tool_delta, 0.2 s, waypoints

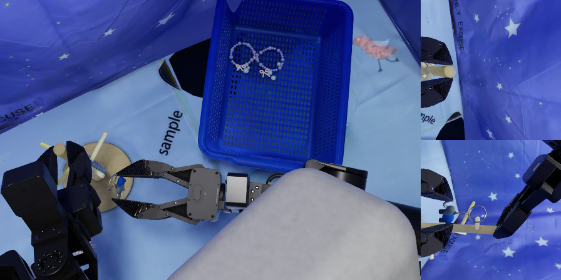R -145 816 86, -99 9 10, 10 0 100, 35. L -222 744 134, -26 61 75, 95 0 32, 19. Camera 1012, 0 98 20, 100 0 0

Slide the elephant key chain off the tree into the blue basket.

R496507489500495501483 L500501500496500503481
